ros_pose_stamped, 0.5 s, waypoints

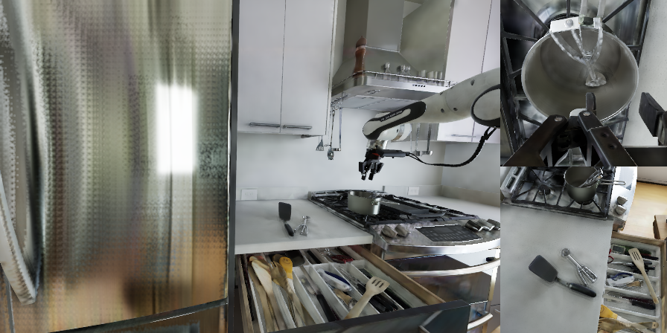R 599 -208 250, 21 -3 -98, 14 99 0, 45. Camera -57 720 380, 94 -34 -9, -33 -94 3
pose: {position: {x: 0.5991, y: -0.2084, z: 0.2503}, orientation: {x: 0.070, y: 0.992, z: -0.007, w: 0.104}}
gripper: {position: 0.0451}

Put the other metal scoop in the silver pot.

pose: {position: {x: 0.6393, y: -0.0347, z: 0.1733}, orientation: {x: 0.227, y: 0.964, z: -0.089, w: 0.107}}
gripper: {position: 0.0449}
